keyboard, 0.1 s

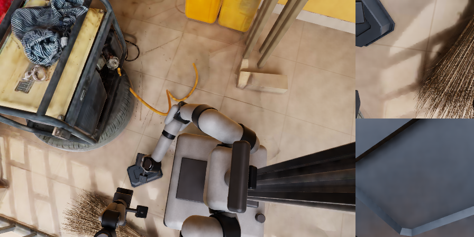R -155 1293 156, 8 99 13, -97 4 23, 89. L -228 1020 -59, -4 100 4, -19 4 -98, 89. Camera 1335, 0 95 30, 100 0 0

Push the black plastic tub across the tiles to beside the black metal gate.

R> a1 f1 s12 k1
